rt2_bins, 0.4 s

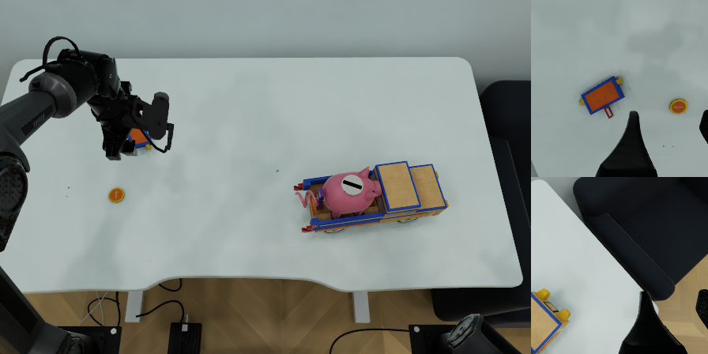R 191 -486 274, 43 -40 -81, -64 -76 3, 43. L 385 254 164, 10 -2 -100, -99 4 -10, 57. Camera -3 6 854, 40 -1 -92, 0 -100 1

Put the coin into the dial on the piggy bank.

0 128 128 128 128 128 128 145 108 159 103 132 140 121 113
